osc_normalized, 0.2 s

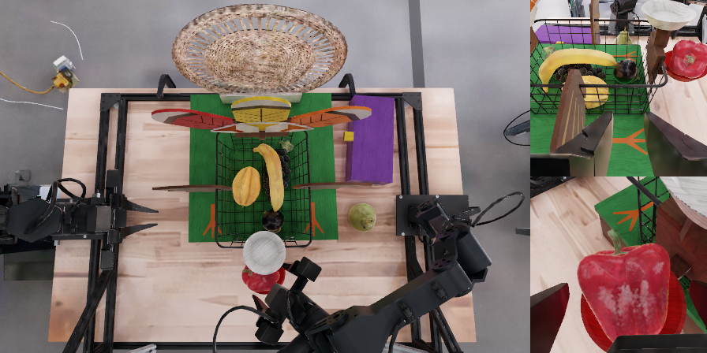R -141 -13 229, 37 59 -72, 83 -56 -3, 79. L -3 221 307, 0 -88 -48, -100 0 0, 19. Camera -2 -3 920, 13 -1 -99, 0 -100 1

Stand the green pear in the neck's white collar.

[-0.068, -0.126, 0.150, 0.002, 0.005, 0.000, -1.00, 0.000, 0.000, 0.000, 0.000, 0.000, 0.000, 0.52]
